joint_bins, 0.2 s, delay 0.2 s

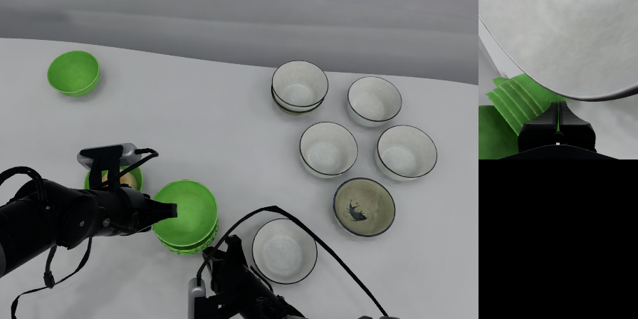R joints 49 133 -46 6 -47 -60, 284 56 47, 55 60 -58, -71 -3 -70, 0. L joints -22 99 -49 -6 25 -26, 321 155 142, 30 -18 -94, -12 97 -23, 3. Camera 163 -7 751, 40 4 -91, 11 -99 0

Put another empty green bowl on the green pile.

128 128 127 129 128 128 0 128 130 129 127 124 129 0
